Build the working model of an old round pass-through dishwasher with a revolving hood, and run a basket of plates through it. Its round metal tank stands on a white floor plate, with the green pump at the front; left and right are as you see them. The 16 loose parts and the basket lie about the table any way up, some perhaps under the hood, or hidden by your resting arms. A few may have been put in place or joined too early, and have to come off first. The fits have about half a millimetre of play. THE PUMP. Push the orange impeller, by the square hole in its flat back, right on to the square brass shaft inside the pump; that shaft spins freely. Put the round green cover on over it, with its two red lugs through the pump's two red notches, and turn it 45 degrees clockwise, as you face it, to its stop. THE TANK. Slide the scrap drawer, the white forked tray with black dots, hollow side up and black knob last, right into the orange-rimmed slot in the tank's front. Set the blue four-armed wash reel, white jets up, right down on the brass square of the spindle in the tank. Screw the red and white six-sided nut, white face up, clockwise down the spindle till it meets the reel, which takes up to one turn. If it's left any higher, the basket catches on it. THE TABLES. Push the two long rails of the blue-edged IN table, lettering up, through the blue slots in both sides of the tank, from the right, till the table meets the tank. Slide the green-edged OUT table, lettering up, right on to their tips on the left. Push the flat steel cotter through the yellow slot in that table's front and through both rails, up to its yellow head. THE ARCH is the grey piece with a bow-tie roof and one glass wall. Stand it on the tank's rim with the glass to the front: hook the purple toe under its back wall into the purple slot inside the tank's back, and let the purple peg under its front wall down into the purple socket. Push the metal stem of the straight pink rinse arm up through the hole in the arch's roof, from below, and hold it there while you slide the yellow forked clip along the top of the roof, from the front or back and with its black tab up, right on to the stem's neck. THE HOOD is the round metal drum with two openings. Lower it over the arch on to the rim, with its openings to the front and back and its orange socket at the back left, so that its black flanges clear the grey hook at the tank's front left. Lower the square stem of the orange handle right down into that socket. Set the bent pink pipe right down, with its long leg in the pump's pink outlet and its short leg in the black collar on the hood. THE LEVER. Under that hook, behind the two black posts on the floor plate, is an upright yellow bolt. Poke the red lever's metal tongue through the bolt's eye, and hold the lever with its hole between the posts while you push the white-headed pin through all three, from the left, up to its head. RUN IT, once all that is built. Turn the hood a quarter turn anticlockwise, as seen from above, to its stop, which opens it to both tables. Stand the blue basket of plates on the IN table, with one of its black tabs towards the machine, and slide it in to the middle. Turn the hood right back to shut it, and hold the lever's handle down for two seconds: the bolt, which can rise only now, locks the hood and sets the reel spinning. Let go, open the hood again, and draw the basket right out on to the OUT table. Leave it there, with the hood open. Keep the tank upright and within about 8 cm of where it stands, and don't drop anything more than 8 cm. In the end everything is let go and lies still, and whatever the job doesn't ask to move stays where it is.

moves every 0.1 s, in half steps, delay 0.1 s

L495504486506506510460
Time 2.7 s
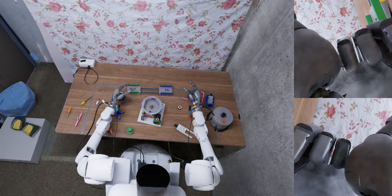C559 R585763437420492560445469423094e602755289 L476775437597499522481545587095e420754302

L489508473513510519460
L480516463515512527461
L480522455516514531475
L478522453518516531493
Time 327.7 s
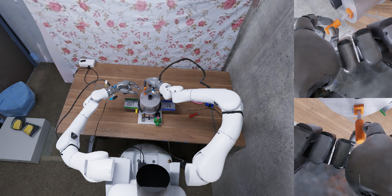C559 R505750420474597499503500400014e598657341 L492745413583537459530533590027e401730315

R500520500500502500490
R500518500
R500518500
R500516500500502500490
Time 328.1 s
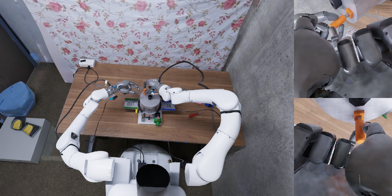C559 R505754420474597500502500400014e597660342 L492745413583537459530533590027e401730315

R500510500
R500508500
R500506500
R500508500
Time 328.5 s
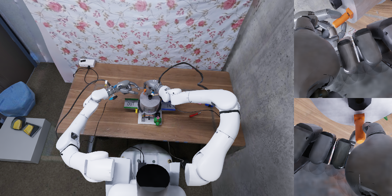C559 R505756420474596500502500400014e597661343 L492745413583537459530533590027e401730315

R500508500
R500506500
R500504500
hold
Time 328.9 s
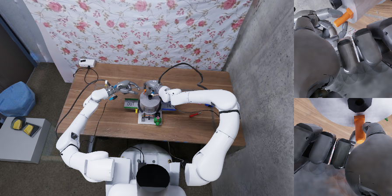C559 R505757421474596500502500400014e597662343 L492745413583537459530533590027e401730315

hold
R502504500
R502504500
R502504498
R502504498
R502504498
R502504498
R502504498
R502504498
R502504498
R502504498500500500518
R502504498500500500518
R502504498498500500511
R498494504
R498490506
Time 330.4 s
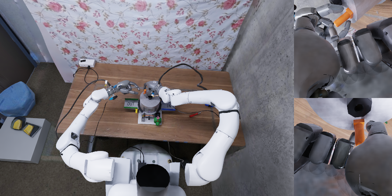C559 R506758420474597499502500400027e597662343 L492745413583537459530533590027e401730315

R496490504
R496490504
R512474505
R528456505
R553458514502506502496
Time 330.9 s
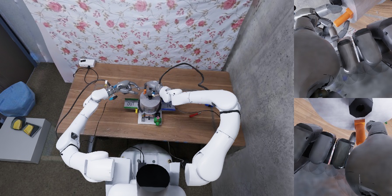C559 R508757420474597498502499400027e599661342 L492745413583537459530533590027e401730315

R565472515500510502500
R559486513500510500500
R557496511500510500500
R563504511500510500500
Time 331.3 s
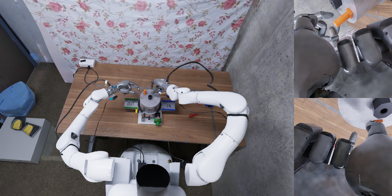C559 R518754422474596499496498400026e605659337 L492745413583537459530533590028e401730315

R571510513498512498500
R544504508500508500500
R542506506502506498500e525514485
R556514503500504496500e531518480
